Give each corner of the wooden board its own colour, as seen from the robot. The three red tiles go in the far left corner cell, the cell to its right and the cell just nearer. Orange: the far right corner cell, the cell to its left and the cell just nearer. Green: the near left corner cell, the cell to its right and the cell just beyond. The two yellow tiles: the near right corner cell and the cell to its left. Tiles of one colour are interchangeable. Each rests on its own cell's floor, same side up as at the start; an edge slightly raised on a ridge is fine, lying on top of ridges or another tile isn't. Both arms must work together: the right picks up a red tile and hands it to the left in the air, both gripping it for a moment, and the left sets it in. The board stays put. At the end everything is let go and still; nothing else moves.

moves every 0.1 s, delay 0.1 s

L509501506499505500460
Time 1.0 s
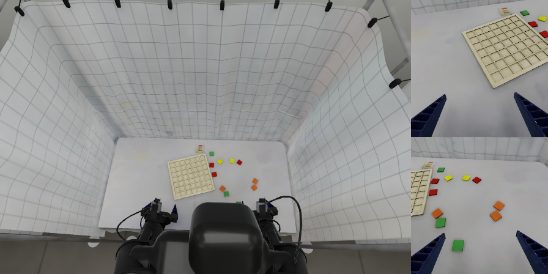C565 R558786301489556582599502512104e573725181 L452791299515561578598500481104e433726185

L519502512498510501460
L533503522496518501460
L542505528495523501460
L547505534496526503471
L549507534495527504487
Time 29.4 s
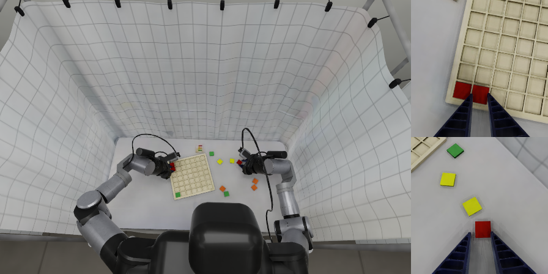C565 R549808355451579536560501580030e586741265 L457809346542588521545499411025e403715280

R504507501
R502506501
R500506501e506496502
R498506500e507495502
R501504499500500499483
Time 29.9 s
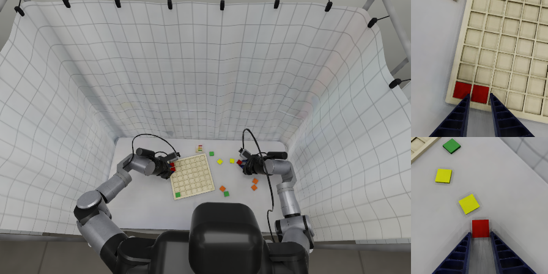C565 R550811355451579537560500580030e587740266 L457809346542588521545499411032e403715280

R501502498499500500483
R501502497499500500490
R501502498499500499492
R501502498499500499492
R501502498500500499492
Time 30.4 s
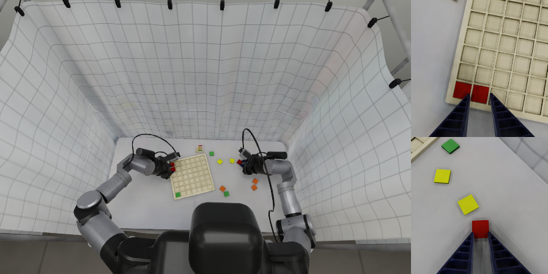C565 R550811355451579537560500580022e588740266 L457809346542588521545499411032e403715280

R501502498
R501502498
R501502498
R501502498
R501502498
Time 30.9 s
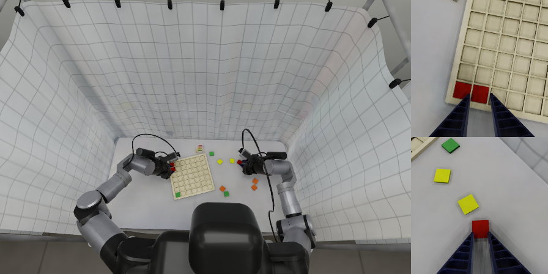C565 R550811355451579537560500580022e588740266 L457809346542588521545499411032e403715280

R501502498
R501502498
R501501499
R501501499
R501501499
R501501499
R501501499
R501491499
R501480499
R498482503
R497490505
R498496503
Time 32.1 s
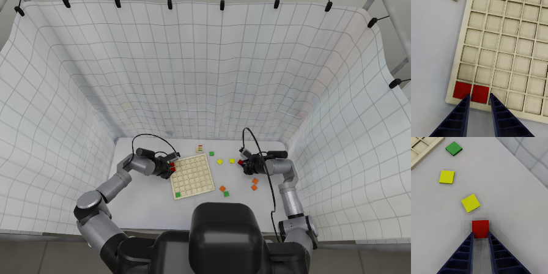C565 R551807354452580536560500580022e590739265 L457809346542588521545499411032e403715280

R498496504
R498496504
R498496503
R498496504
R498496504
R498496503
R498496503
R498496503
R499497503
R499497503
R499497503
R498497503
R487498491498499505490e498503497
R460497458491495515490e495511484
R431490419484489527490e491519467
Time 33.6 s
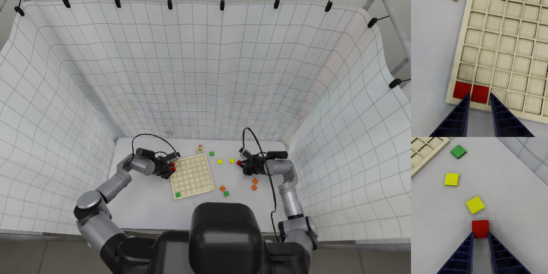C565 R546807350446578533559507581022e589740263 L457809346542588521545499411032e403715280

R421472398482486534490e488522455
R430454400485486535490e486520452
R450448418490488530490e487514457
R473462449495492520490e491508472
R490483481499497508490e496503489
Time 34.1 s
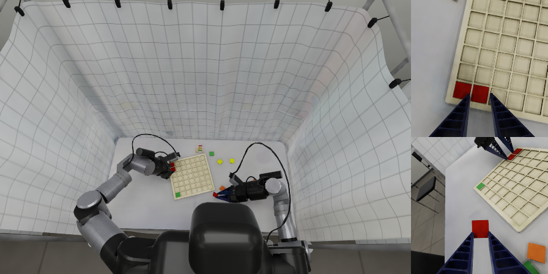C565 R514790305409542499523551583022e583749244 L457809346542588521545499411032e403715280

R498495498
R499498502
R499499502
R499499502
R499498502
R499498502
R499498501
R499498501
R500499502
